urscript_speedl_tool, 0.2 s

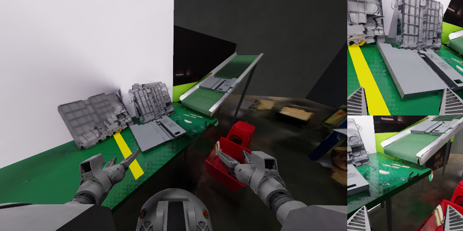R 298 407 335, 4 35 94, 100 -2 -3, 119. L -237 434 332, 0 39 92, 94 -32 14, 119. Base. Camera 603, 1 50 87, 100 -2 0

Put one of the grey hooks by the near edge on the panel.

speedl(in_tool([0.000, 0.000, 0.000, 0.00, 0.00, 0.00]), a=5) # right
rq_move(3) # right
speedl(in_tool([0.000, 0.000, 0.000, 0.00, 0.00, 0.00]), a=5) # left
rq_move(2) # left
set_base([0.048, -0.013, 0.02])
